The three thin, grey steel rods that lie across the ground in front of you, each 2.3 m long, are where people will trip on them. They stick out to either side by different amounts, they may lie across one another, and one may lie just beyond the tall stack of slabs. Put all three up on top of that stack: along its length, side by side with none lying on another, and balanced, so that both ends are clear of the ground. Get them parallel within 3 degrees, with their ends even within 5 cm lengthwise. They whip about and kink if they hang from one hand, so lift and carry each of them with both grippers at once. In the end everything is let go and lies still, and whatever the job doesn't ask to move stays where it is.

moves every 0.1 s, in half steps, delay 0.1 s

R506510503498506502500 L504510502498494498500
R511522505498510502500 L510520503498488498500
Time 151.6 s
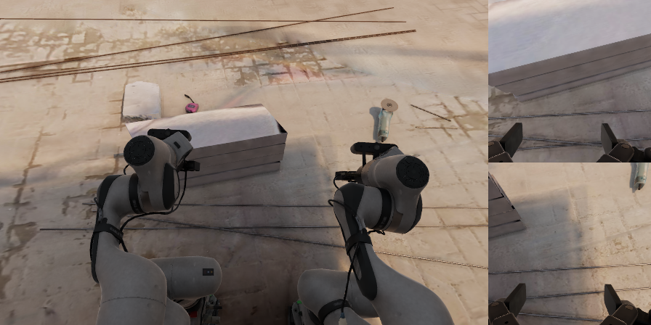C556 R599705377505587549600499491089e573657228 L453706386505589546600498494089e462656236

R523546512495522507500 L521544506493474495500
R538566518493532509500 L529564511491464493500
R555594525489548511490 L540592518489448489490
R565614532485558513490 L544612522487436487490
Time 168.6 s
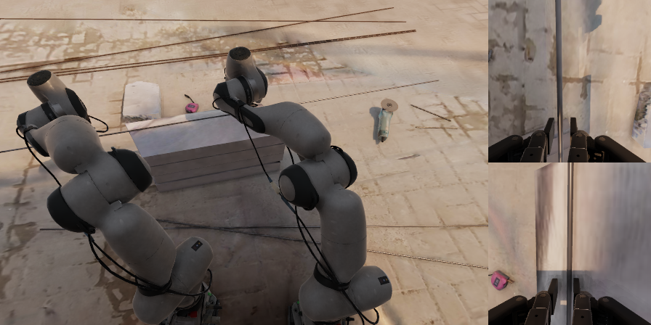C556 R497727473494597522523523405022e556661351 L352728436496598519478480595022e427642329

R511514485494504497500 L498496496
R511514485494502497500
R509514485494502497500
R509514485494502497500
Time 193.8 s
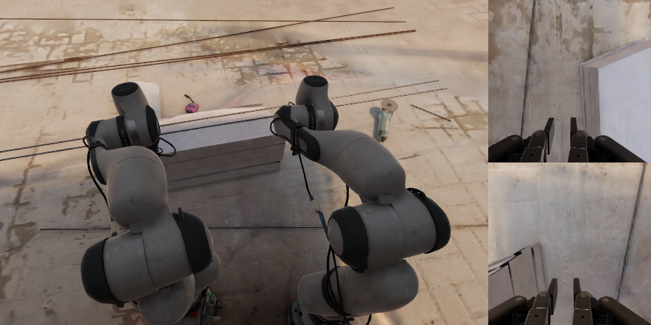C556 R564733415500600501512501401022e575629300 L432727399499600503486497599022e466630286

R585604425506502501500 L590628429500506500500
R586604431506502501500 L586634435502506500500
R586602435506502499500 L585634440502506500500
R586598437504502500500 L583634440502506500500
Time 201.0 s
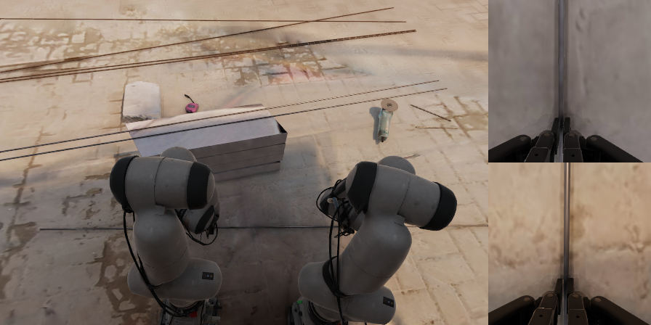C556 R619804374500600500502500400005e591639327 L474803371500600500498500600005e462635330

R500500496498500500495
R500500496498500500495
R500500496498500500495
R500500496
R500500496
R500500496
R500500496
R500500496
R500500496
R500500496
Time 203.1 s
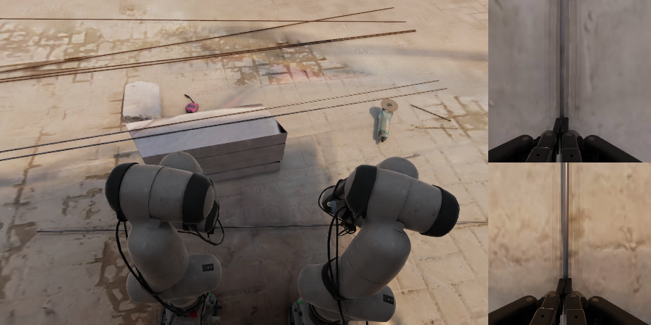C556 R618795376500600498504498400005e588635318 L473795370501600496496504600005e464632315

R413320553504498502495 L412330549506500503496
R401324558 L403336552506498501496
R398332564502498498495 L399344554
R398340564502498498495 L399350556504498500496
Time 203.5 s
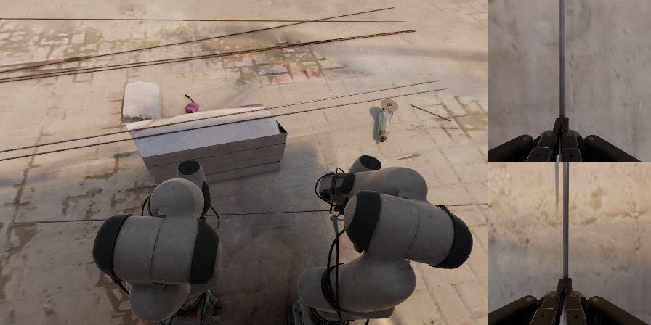C556 R602772387499600500507500400005e581630300 L457771376500600499493501600005e469630287

R400346564500498496495 L401354560502498500496
R402350564 L402354562
R402352564500500498495 L402354566500500500496
R400354566498500498495 L402352568498500500496
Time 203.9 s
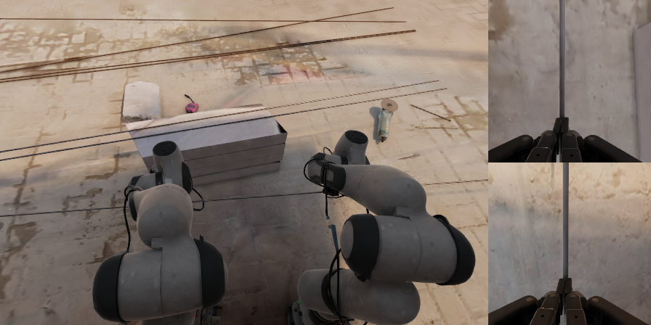C556 R589755397499600500510500401005e578629293 L444754381500600501490499599005e472632279

R398354566498500498495 L400352568498500500496
R396354568498500498495 L398354568498500498496
R394354571498500498495 L396356568498500498496
R392356571498498500495 L394360571496498498496
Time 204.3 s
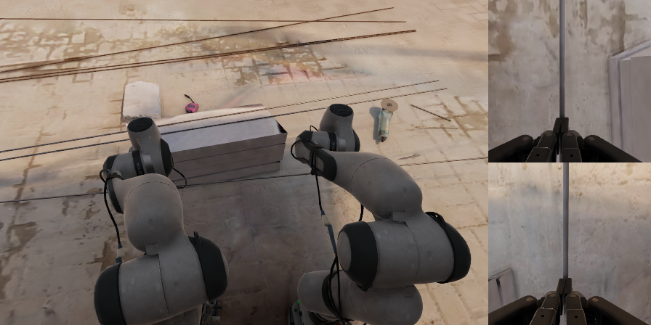C556 R574736407500600501513501401005e576629293 L430735387499600502487498599005e471631279

R385370577 L389374575
R380382584496498500495 L381386580494498497496
R368402593 L372410585494498497496
R361418600494498499495 L364428590494498497496
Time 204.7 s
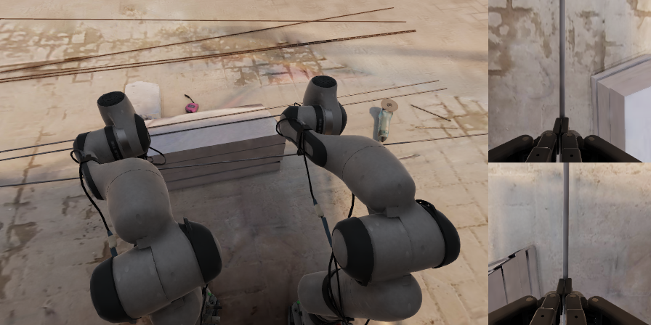C556 R557720419499600502517502401005e574630301 L414717394498600503483497599005e467630286

R354442607494498499495 L358452592493496495496
R352458611494496499495 L357470596493496495496
R354470611496496496495 L359486596493496495496
R356476610496498496495 L361494596493496495496
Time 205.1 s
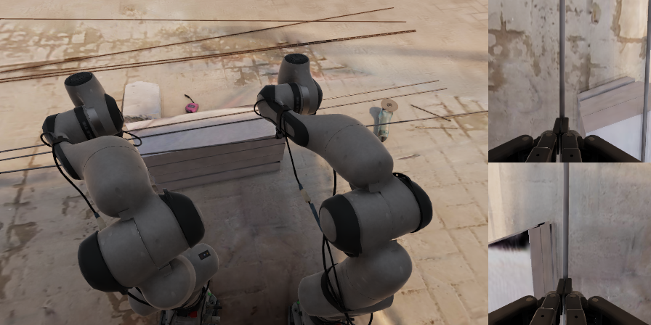C556 R533715435498600501521501402005e569635319 L391712404498600503479497598005e457629301

R369484601497498494495 L372506591493498495496
R381492594497498494495 L384514586494498497496
R411508573497500494495 L410532571494500497496
R435522555497502494495 L433546559494500497496
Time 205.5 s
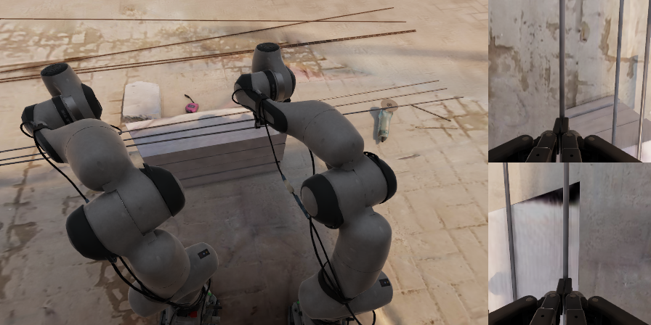C556 R517718446497600500524500403005e565643333 L376714411499600502476498597005e449631313

R463522534499502494495 L460546546496502496496
R480514520501504494495 L476542539
R489492509503506494495 L483524532
R493476507505506493495 L487508529
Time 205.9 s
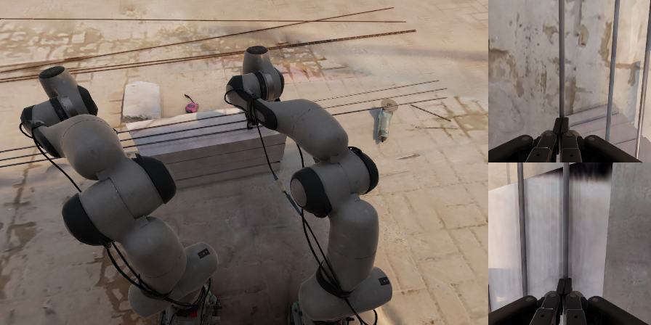C556 R513726450497600497525498403005e562649341 L373721414500600499475501597005e444633319

R494466505505506493495 L489498527
R494466505505504493495 L489496527
R494468505505504493495 L489498527
R496470502505504493495 L490500525
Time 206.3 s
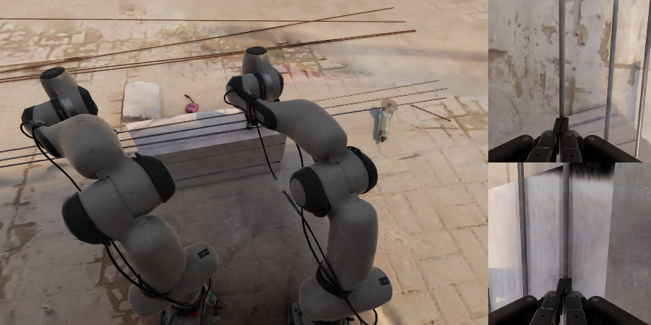C556 R513726451497600498525498403005e561649341 L372721415500600500476500597005e443634320

R498474500503504494495 L494502519
R500480496502504496495 L497504510
R502488496 L500504504
R504494496
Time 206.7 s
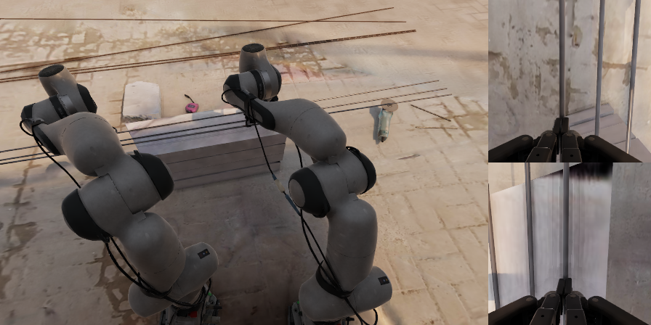C556 R512723451500600500523500403005e560649341 L371721418500600500477500597005e442634322

R504498496 L504500496
R502498496 L503498494
R502498498 L503498494
R502506498 L503504494
R502512498 L503512494
R502520498 L503518494
R502528496 L503526494
R502532498 L503530494
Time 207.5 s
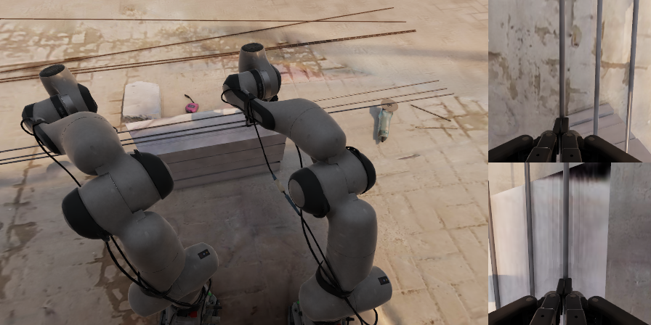C556 R513723451501600499523499403005e560649341 L371723418501600500478501597005e442635323

R500534498 L502530496
R498532502 L500526498
R496528504 L500522498
R496526504 L500518498
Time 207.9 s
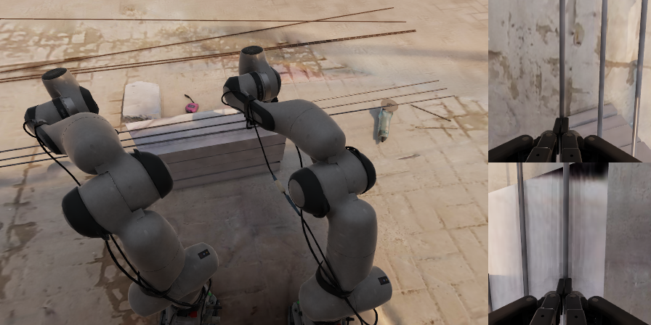C556 R513725450501600498522498403005e560649341 L371725417501600499478502597005e441635323

R496524504 L500516498
R496520504 L500512498
R497518506 L500510498
R497516506 L500508498
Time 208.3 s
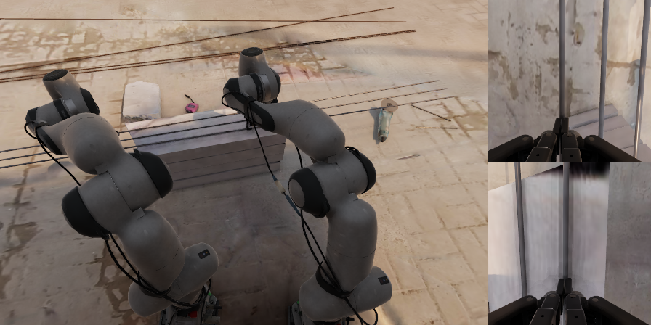C556 R513727450501600498522498403005e560649341 L371726417501600499478501597005e441635323

R497516506 L500508498
R498514504 L500506498
R498510502 L502504496
R500508502 L502500496
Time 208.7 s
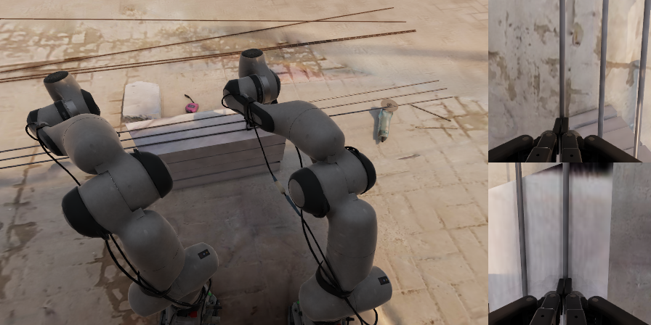C556 R513728451501600499522499403005e560649341 L371728418501600500478501597005e441635323

R500506502 L502496496
R500506502 L502494496
R500506500 L502494496
R500506500 L502496496
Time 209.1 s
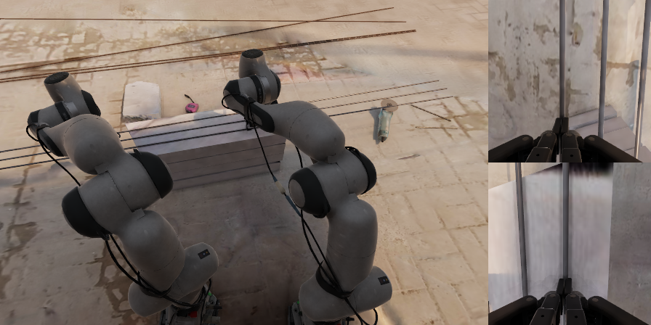C556 R512728451500600500522499403005e561649341 L371728418500600500478500597005e441635323

R500506500 L502496496
R500506502500498500517 L502496496498498500518
R500506502500498500517 L502498496498498500518
R500506500500498500516 L502498498498498500516
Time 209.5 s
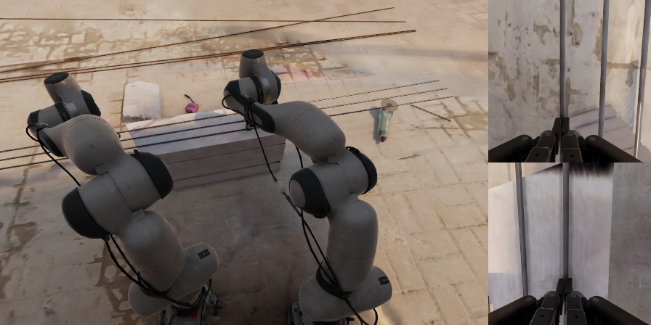C556 R512728451499600501522501403015e561649340 L371727417500600501477499597016e442635323

R503506494496498498507 L502502498498500498506
R505506489496498496500 L500508498
R505506489496498496500 L500508498
R505506491 L498508500
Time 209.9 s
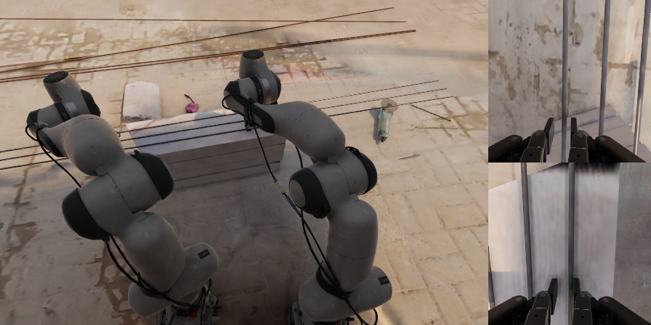C556 R512728452499600502522502403022e561649340 L372726417500600500477500597023e442634322

R505506491 L496506502
R505506491 L496504504
R505506491 L494504505
R505506491 L494504505
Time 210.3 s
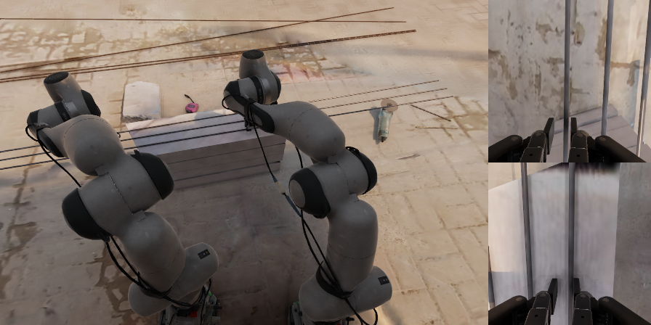C556 R512728452499600502522502403022e561649340 L372727417501600500477500597023e442634322

R505492491 L494488505
R505476491 L494470505
R507442485 L496434498
R510408479 L497404494
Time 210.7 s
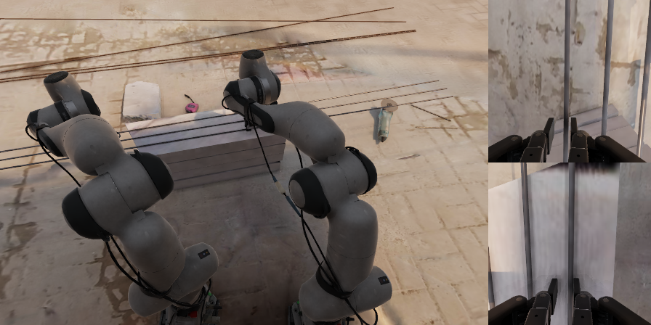C556 R511727452499600501523502403022e561648339 L372725417501600499477501597023e442634322

R521388444496500498511 L507390453500500502511
R529384407496500498511 L516388414502500502511
R535404386496500496522 L521408387502500502521
R542430373496498496513 L524430375502502502513
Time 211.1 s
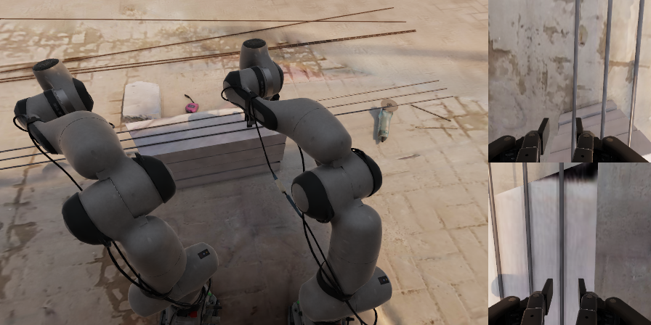C556 R512710443498600501522502403039e563642332 L373709409502600500475501597040e446632315

R541456387496498496518 L523458389500504502517
R539476404496500496508 L523478407500504504507
R532490437496500496506 L516492438500504504506
R524496461 L510500461498504504500
